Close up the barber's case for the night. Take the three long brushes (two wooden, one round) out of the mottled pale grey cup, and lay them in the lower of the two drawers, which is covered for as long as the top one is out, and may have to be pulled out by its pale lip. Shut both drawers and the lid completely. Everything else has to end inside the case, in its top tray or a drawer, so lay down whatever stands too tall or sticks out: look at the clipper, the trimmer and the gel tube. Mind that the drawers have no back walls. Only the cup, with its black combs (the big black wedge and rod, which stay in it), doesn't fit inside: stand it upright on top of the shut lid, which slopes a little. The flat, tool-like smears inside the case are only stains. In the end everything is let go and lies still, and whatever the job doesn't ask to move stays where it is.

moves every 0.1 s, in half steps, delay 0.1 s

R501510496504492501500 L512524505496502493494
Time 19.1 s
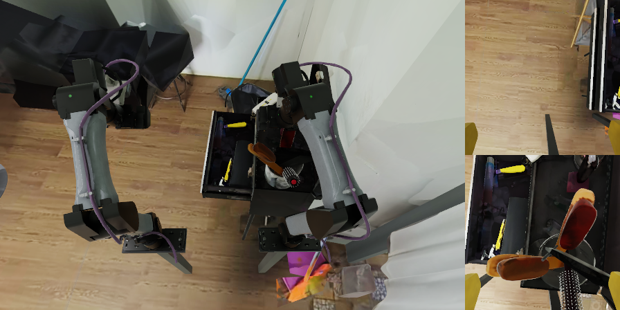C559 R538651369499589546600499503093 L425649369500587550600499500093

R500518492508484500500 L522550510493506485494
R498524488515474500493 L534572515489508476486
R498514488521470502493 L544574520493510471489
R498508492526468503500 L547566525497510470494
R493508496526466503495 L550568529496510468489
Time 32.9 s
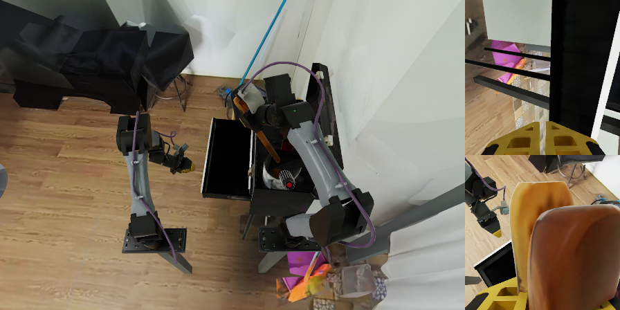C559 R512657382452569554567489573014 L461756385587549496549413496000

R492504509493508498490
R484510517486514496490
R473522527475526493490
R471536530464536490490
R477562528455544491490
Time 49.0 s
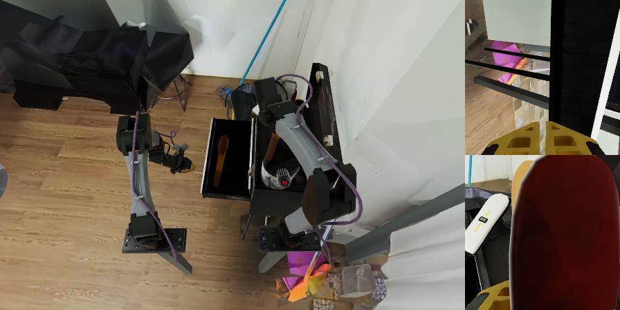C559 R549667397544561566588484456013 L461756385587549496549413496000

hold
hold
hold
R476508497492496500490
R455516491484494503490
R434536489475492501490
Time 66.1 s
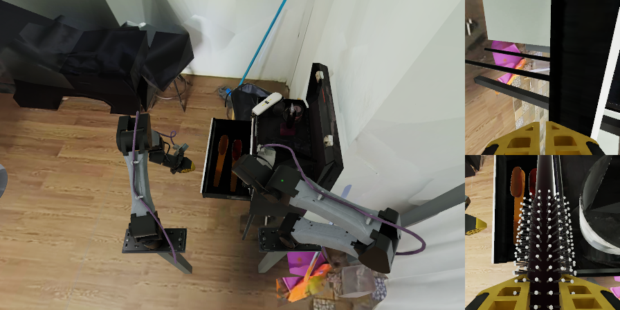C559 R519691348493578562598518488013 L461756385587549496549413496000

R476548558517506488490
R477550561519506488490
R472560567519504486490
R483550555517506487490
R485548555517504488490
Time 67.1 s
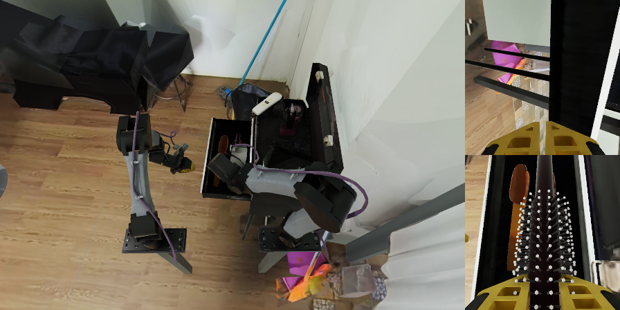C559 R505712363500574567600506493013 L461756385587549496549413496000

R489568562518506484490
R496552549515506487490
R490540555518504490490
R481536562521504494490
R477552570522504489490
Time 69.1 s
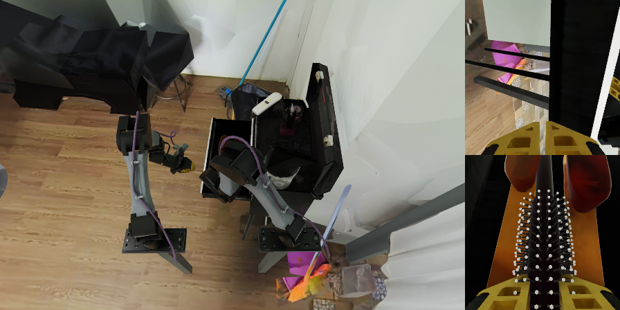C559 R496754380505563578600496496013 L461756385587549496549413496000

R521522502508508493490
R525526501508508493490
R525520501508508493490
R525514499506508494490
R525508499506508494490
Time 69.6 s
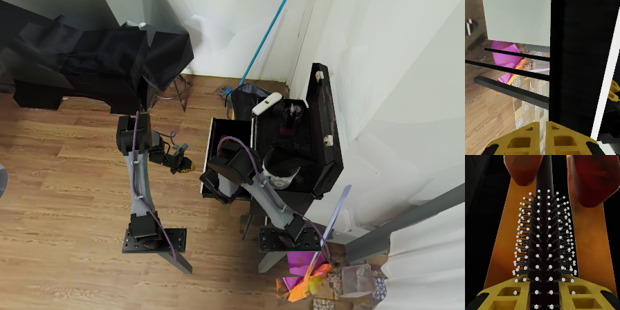C559 R495757380505562578600496496013 L461756385587549496549413496000

R525506501506508494490
R525506499506508494490
R525506499506508494514
R523506499506508494512
R520506496505506494509
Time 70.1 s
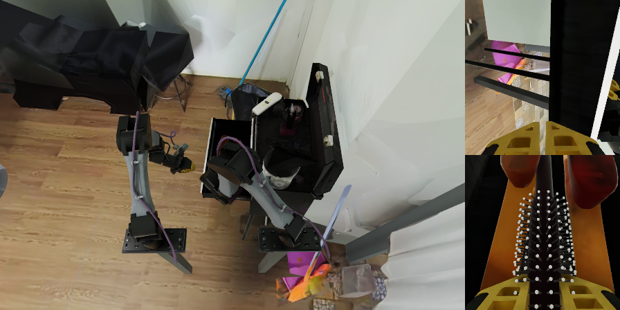C559 R496757381507560580600496495019 L461756385587549496549413496000

R515506495
R509504495
R506506494
R506506494
R506506492
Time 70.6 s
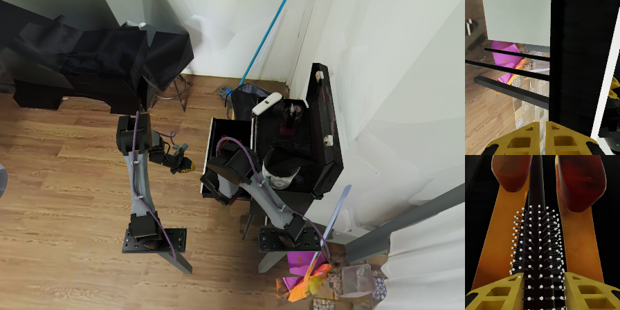C559 R498757381509558581600494492024 L461756385587549496549413496000

R505506494
R501504496
R499504498
hold
hold
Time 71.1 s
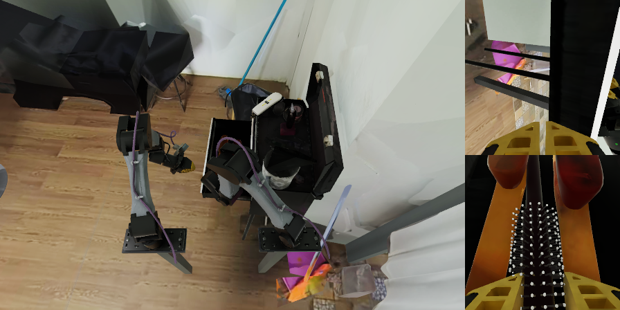C559 R498758380510558581600493492024 L461756385587549496549413496000

R499474498
R499446498
R498418499494500502500
R491392505495500504500
R488386508494500506500
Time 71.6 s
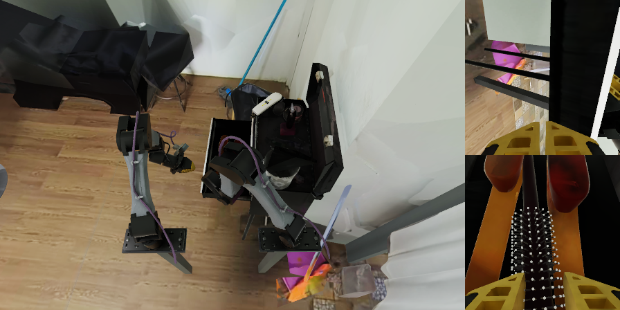C559 R499752380511559580599492492024 L461756385587549496549413496000

R501400510487502504500
R514414512482506503500
R520420517480508504500
R522422537484514509510 L516502499
R519420551486518515510 L534502496
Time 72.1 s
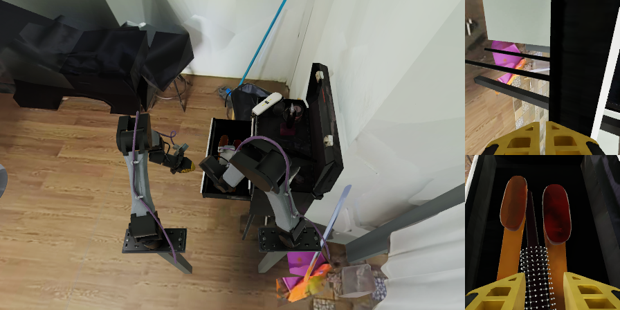C559 R500734383513562577599494489026 L461756385587549496549413496000

R522424558488522516506 L547502496
R514444540489514514500 L540498502
R515440537492514515507 L540492515506498498500
R518434540493516517507 L539488519508496498500
R522416558494522521500 L546488515506496498500
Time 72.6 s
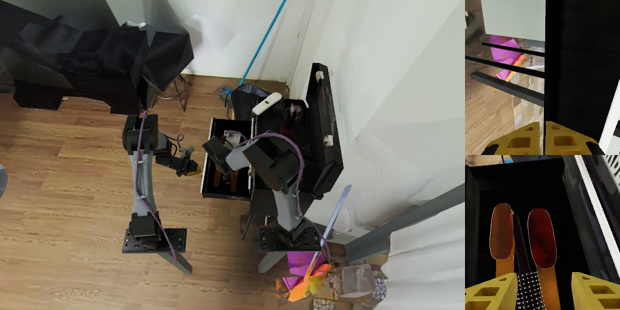C559 R505725391520567571597497476038 L468758382586550493550414498000

R514424548498516520500 L538488514506496498500
R519424542497516518508 L542490514506496498500
R526426538494516516508 L544490516507494496500
R530414550495520518505 L551488516507496496500
R523424541499516517500 L547488517507498496500
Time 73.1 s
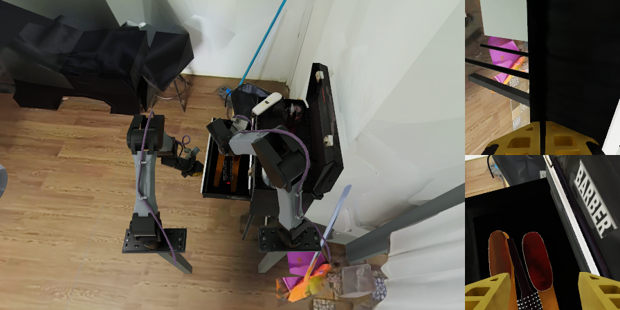C559 R510716401525570566593502463047 L474758381586551495551414499000

R528428537494516516508 L569486515509502495500
R531432534492516515508 L585486510509502495500
R535420548493520517500 L598484508508502493500
R549428558491524517509 L607484507508502493500
R552450555484526515509 L607484509508502493500
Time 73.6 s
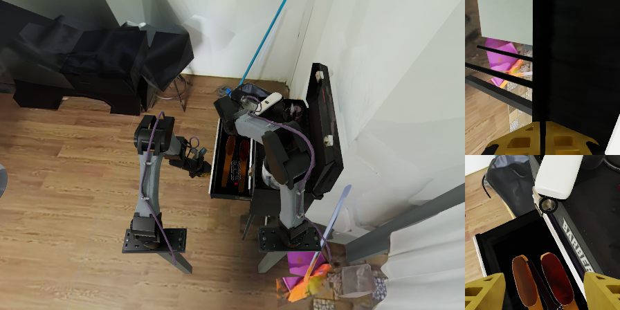C559 R516703412528572563587509451057 L484758381585552495552415500000

R553470551479524515500 L605484508508502493500
R552484547476524516508 L604484506508500493500
R554486546476524516508 L606484506508500493500
R552486547476524516500 L604486506508500493500
R548490540477522515505 L609486507508500493500
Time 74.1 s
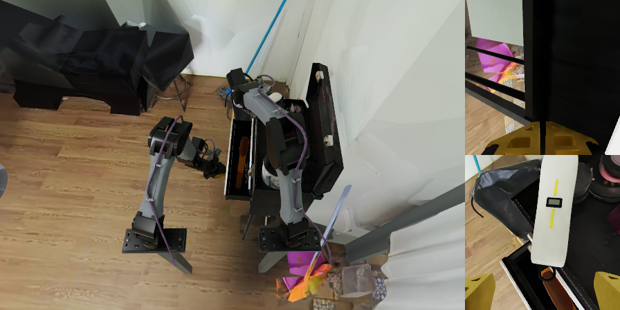C559 R527696427533578553575512435071 L500759380585553494553415500000

R539494526479518513505 L605486508510500493500
R530498510481512512500 L595486509510500491500
R517500495482506510500 L588486509509502489500
R509498487486504508500 L580486509509504489500
R504496486490502507500 L576486510511504486500
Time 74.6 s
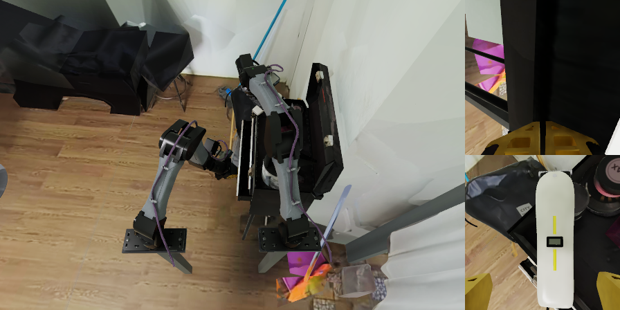C559 R533695435535583544568510427075 L512758379583555495556417503000

R503496489494500506500 L566488511512504486500
R502496493496500507500 L562488511514506485500
R503494495496500507500 L560488511514506485500
R503494495497500505500 L560488511515506487500
R504492499 L562488511517506487500
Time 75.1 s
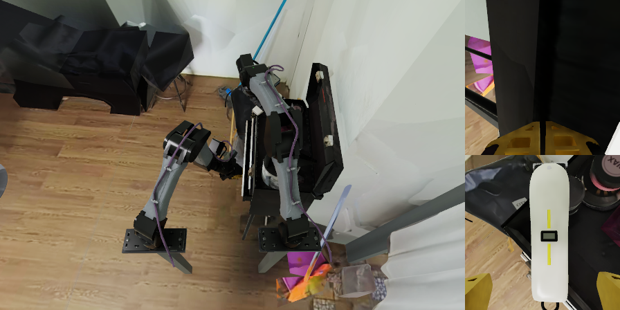C559 R533696433534585541567509427075 L517758379583555495555417504000

R500494500 L562488511517506487500
R498494501 L562488511517506487500
R499494502 L556488512517506487500
L550488512517506487500
R501496502 L543488512517506487500
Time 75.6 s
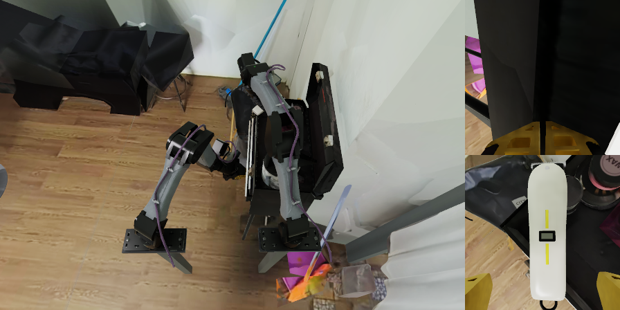C559 R533695433533585540567509426075 L520758378583555494555417504000

L541488513517506487500
L541488513517506487500
L541488513517506487500
L537488512517504487500
L529486512514504490500
L522484512514502490500
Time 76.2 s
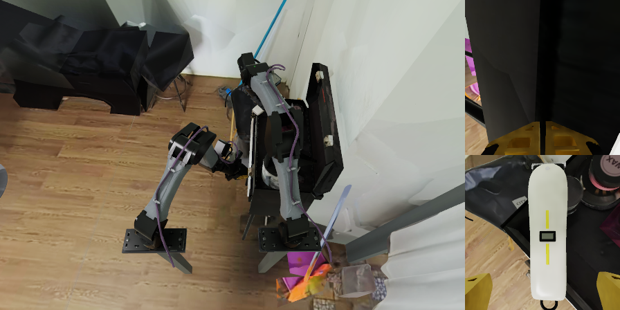C559 R533695433533585540567509427075 L523759378584554495554416503000

L522484512514504490500
L522482512514504490500
L522482512514504490500
L522482512514504492500
L522482512514504492500
L522482512514504490500
L522482512514504490500
L522482512514504490500
L522482512514504492500
R511518507 L522482512514504492500
R520536517 L522482512514504490500
R531562526500502500500 L522482512514504490500
R537584533 L522482512514504490500
R531592534 L522482512514504492500
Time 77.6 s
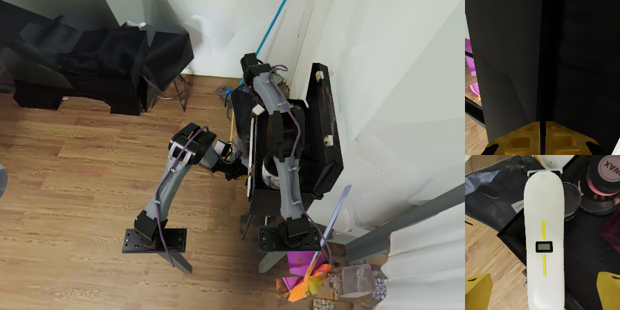C559 R537697435533585541565510425075 L523759378584554495554416503000

R521592533 L522482512514504492500
R509578531498494501500 L522482512514504490500
R504568526499494502500 L522482512514504490500
R499552519499494502500 L522482512514504492500
R497542511498494501500 L522482512514504492500
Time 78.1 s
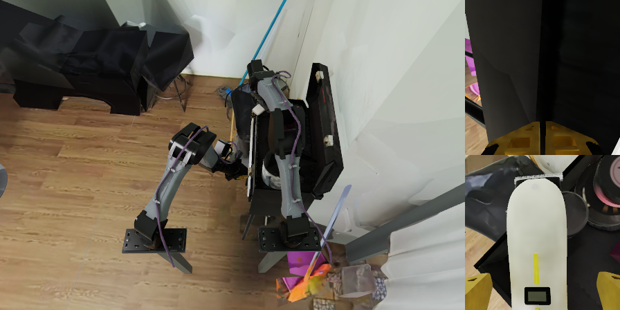C559 R542708440534585540564510424075 L523759378584554495554416503000

R495536506496494501500 L522482512514504490500
R495534504496494501500 L522482512514504490500
R494534502496496501495 L522482512514504492500
R494534502496496501495 L522482512514504492500
R496532499496496501490 L522482512514504490500
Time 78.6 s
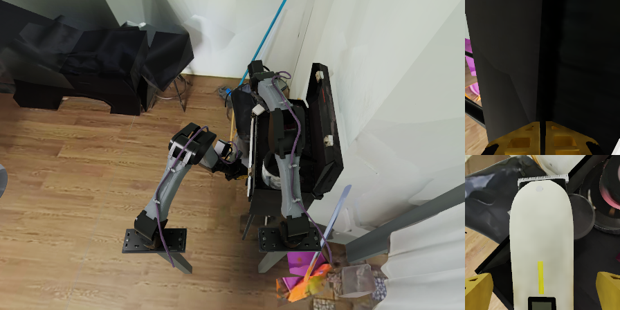C559 R542709441534585541565511425073 L523759378584554495554416503000

R498524499496496501490 L522482512514504490500
R498510501498498501490 L522482512514504490500
R499500502500500500490 L522482512514504492500
R501496502502500499490 L522482512514504492500
R501494502502500499490 L522482512514504490500
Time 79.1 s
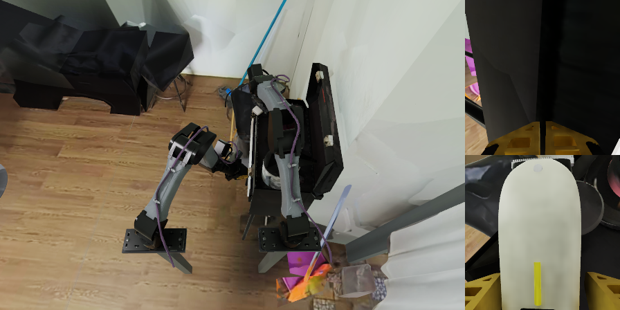C559 R541713441533586540566509426054 L523759378584554495554416503000

R501492502502500499490 L522482512514504490500
R502494499500502500490 L522482512514504490500
R502494499500502500490 L522482512514504492500
R502494499500502500490 L522482512514504492500
R502494499500502500490 L522482512514504490500
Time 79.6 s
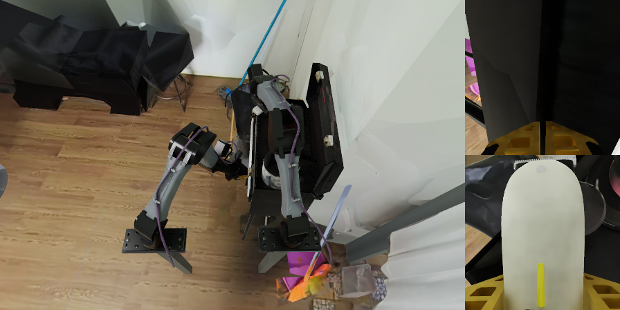C559 R541713441533586540567509426040 L523759378584554495554416503000

R502494499500502500495 L522482512514504490500
R502494499500502500495 L522482512514504490500
R502478499500500500495 L522482512514504492500
R500462500500500500505 L522482512514504492500
R501450502 L522482512514504490500
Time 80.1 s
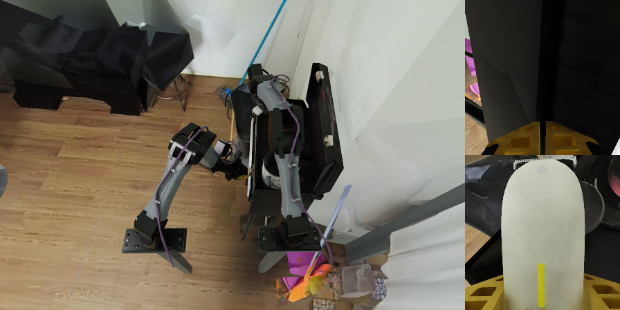C559 R541713440533586539567508426040 L523759378584554495554416503000

R502440506 L522482512514504490500
R501450504 L522482512514504492500
R503468503 L522482512514504492500
R502482501 L522482512514504490500
R503482503 L522482512514504490500
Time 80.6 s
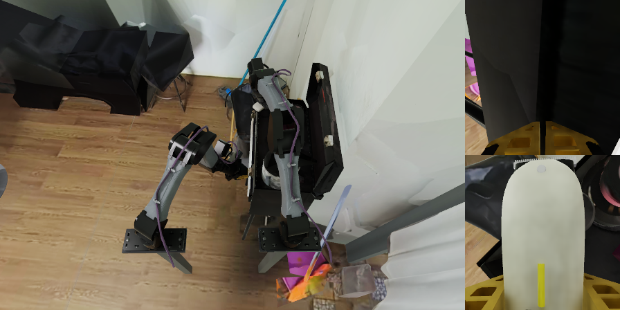C559 R541707440532587538567507426040 L523759378584554495554416503000

R502480508506502500500 L522482512514504490500
R501480510508502500500 L522482512514504492500
R501480510508502500500 L522482512514504492500
R500484508506502500500 L522482512514504490500
R502484508506502500500 L522482512514504490500
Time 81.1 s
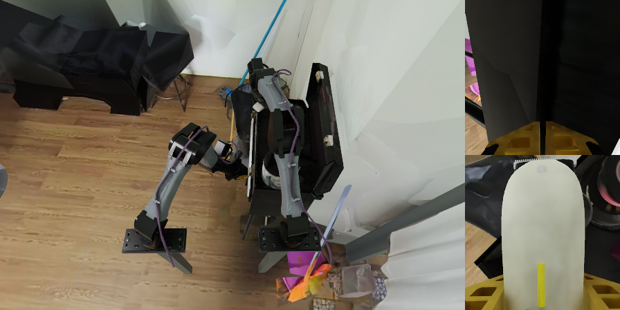C559 R541707440532587537567507426040 L523759378584554495554416503000

R502486508506502500500 L522482512514504490500
R501490504 L522482512514504492500
R501490504 L522482512514504492500
R501490504 L522482512514504492500
R501490504 L522482512514504490500
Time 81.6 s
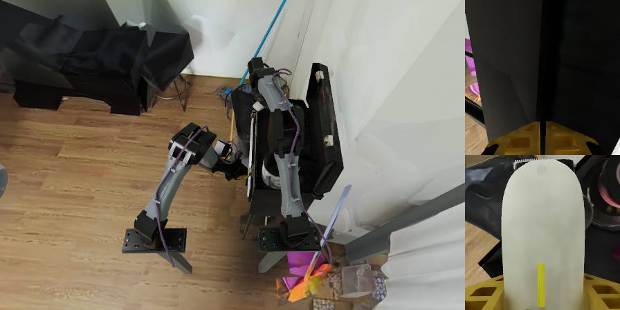C559 R541706440532587538566508426040 L523759378584554495554416503000

R501490504 L522482512514504490500
R501492504 L522482512514504490500
R502492501 L522482512514504492500
R502492501 L522482512514504492500
R502494499 L522482512514504490500
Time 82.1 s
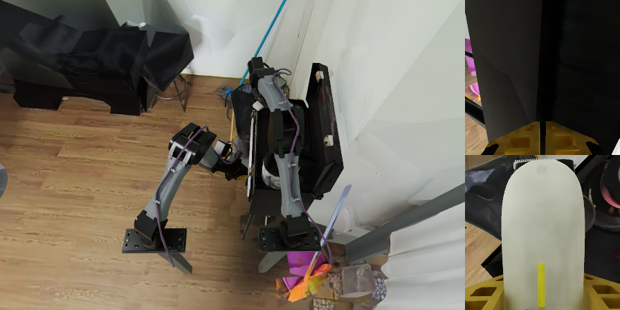C559 R541706441532586539566509426040 L523759378584554495554416503000

R502494499 L522482512514504490500
R502494499 L522482512514504490500
R502494499 L522482512514504492500
R501496498 L522482512514504492500
R501494498 L522482512514504492500
R499496498 L522482512514504490500
R499496498 L522482512514504490500
R501496498 L522482512514504490500
R499496498 L522482512514504492500
L522482512514504492500
L522482512514504490500
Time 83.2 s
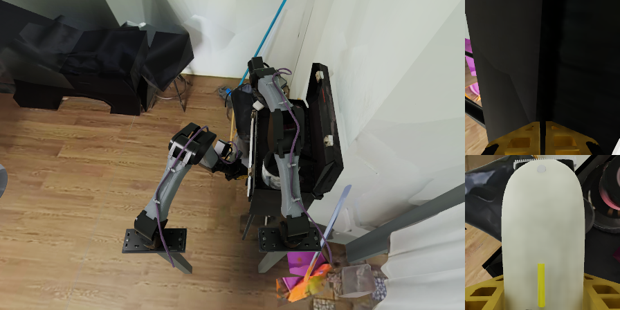C559 R541706441533586540566509425040 L523759378584554495554416503000

L522482512514504490500
L522482512514504490500
L522482512514504492500
L522482512514504492500
L522482512514504490500
L522482512514504490500
R499502484499490496500 L522482512514504490500
R498500467498482494500 L522482512514504492500
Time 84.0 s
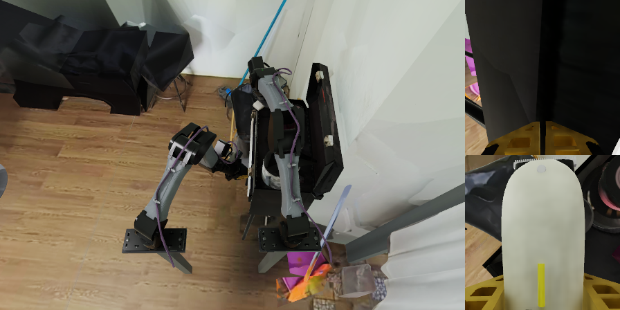C559 R541706441533586540566509426040 L523759378584554495554416503000

R498496446498468492500 L522482512514504492500
R493484444502456493500 L522482512514504492500
R492482446506448494500 L522482512514504490500
R487484452505442496500 L522482512514504490500
R488492460504438499500 L522482512514504490500
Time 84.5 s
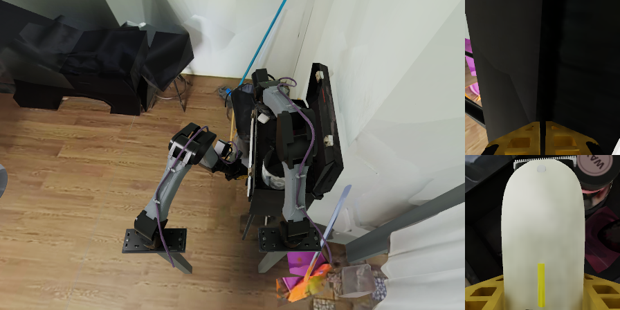C559 R544705424531586541578501438040 L523759378584554495554416503000

R492500461502438499500 L522482512514504492500
R497502463500436500500 L522482512514504492500
R496500468499436502500 L522482512514504490500
R493506477499438502500 L522482512514504490500
R490518480499440504500 L522482512514504492500
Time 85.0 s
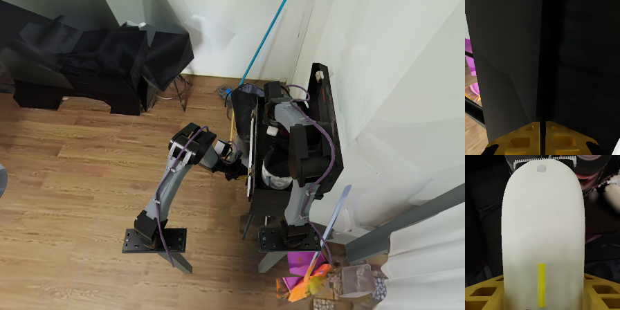C559 R549704411520586547593497464040 L523759378584554495554416503000

R481544493499452504500 L522482512514504492500
R476562503500464506500 L522482512514504490500
R472570517503474510500 L522482512514504490500
R472568523505482509500 L522482512514504490500
R474560525503486510500 L522482512514504492500
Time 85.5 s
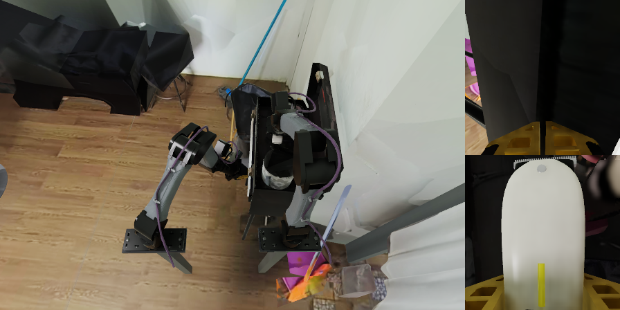C559 R550710407513586548598495482040 L523759378584554495554416503000

R477564522501488510500 L522482512514504492500
R476564518498488509500 L522482512514504492500
R477566513497488509500 L522482512514504490500
R479558513497488509500 L522482512514504490500
R478554511497488509500 L522482512514504490500
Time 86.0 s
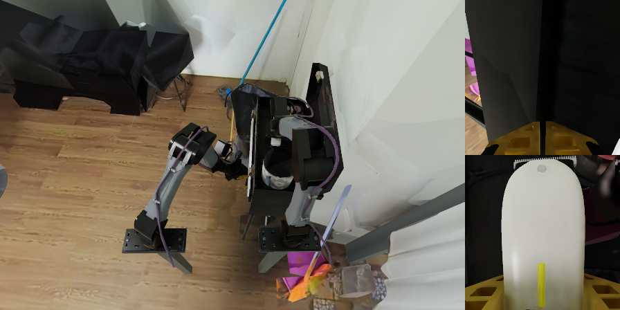C559 R550716408512585551598496483040 L523759378584554495554416503000

R478554511497488509500 L522482512514504492500
R478556511496490507500 L522482512514504492500
R480560508494490508500 L522482512514504490500
R479558506494490508500 L522482512514504490500
R479552506494490508500 L522482512514504492500
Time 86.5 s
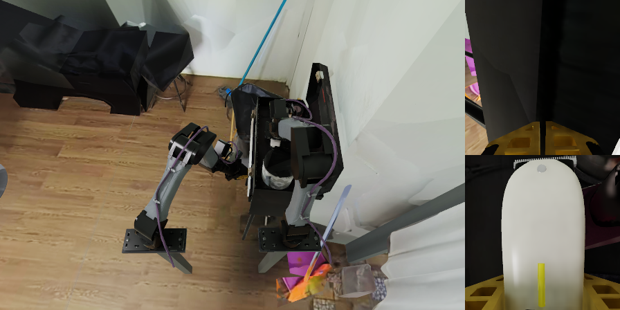C559 R549719409512585552598496483040 L523759378584554495554416503000

R479546506494490508500 L522482512514504492500
R479542506494490508500 L522482512514504490500
R479542506494490508500 L522482512514504490500
R479542506494490508514 L522482512514504490500
R479542506494490508509 L522482512514504492500
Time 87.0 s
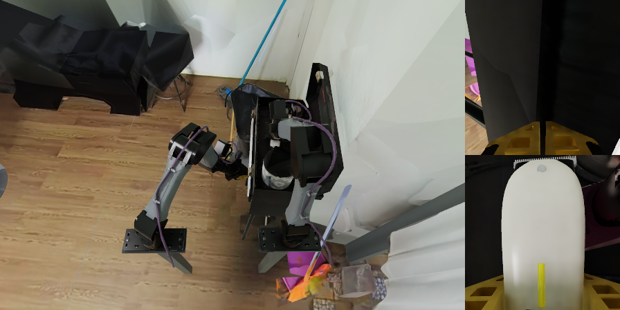C559 R549720409512584552599496483042 L523759378584554495554416503000

R481540499492490509505 L522482512514504492500
R485536492489492505500 L522482512514504490500
R491524490491494505500 L522482512514504490500
R496512493494496502500 L522482512514504490500
R496506493 L522482512514504492500
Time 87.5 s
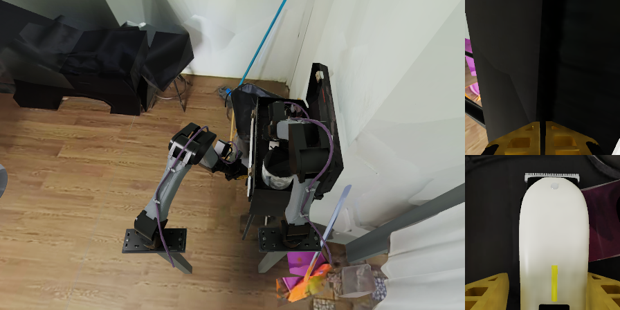C559 R548724410508585552599499487050 L523759378584554495554416503000

R496506495 L522482512514504492500
R496506495 L522482512514504492500
R498506494 L522482512514504490500
R498504494 L522482512514504490500
R501502496 L522482512514504490500
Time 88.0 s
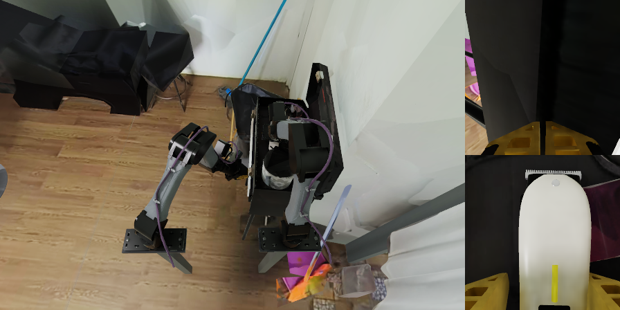C559 R547724410507586551599499488050 L523759378584554495554416503000

R501502496 L522482512514504492500
R501502496 L522482512514504492500
R501502496 L522482512514504490500
R501502496 L522482512514504490500
L522482512514504492500
L522482512514504492500
L522482512514504490500
L522482512514504490500
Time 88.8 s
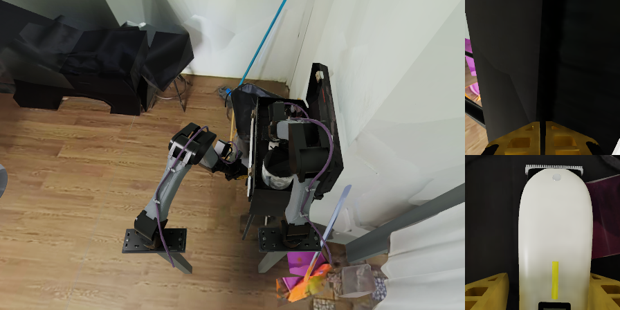C559 R547725409507586550599499488050 L523759378584554495554416503000

R502498501 L522482512514504490500
R502498501 L522482512514504492500
R502474501 L522482512514504492500
R502448501 L522482512514504492500
R501418504 L502480514514504490500
R501388510506502500500 L481480514514504490500
R501380510509502502500 L469478516514504490500
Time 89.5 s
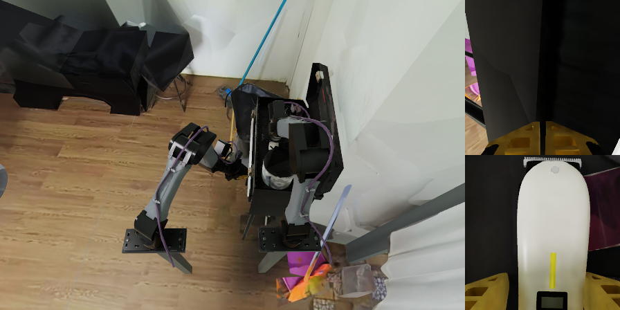C559 R547722408507588546599498488050 L523759378584554495554416503000

R504380501510502499500 L450468515514504492514
R509388487510504497500 L431462515515502495506
R511388480510506497500 L413456516516498499500
R523372466517512493505 L429412520528498508500
R537356455525518486505 L451374517538498516505
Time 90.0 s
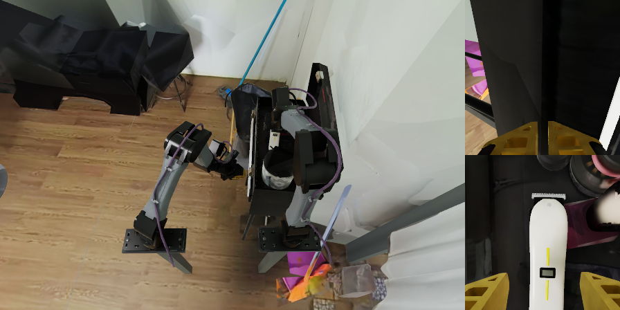C559 R547705408507587550599499488050 L517756378585552494552415498003

R547350440532526482500 L472352511547498523508
R553354432533528479500 L480352510550496529507
R548372418528528483500 L479372500546496536508
R542386410524526484500 L473392494540494542505
R533394402522522489505 L466402491537492547507
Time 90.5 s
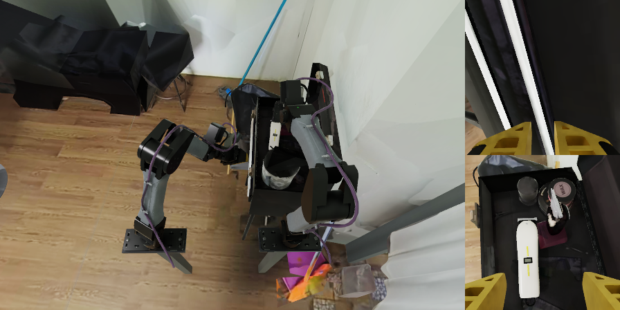C559 R554677398519574564597495477053 L519724380582556508556422471013

R527398396521520494505 L467402493536490550505
R523402391520516498500 L475402499538490551507
R518406386519514501500 L480398504542490550505
R524420394517510501500 L478422504538490549507
R532428405517508501500 L475446506533488548505
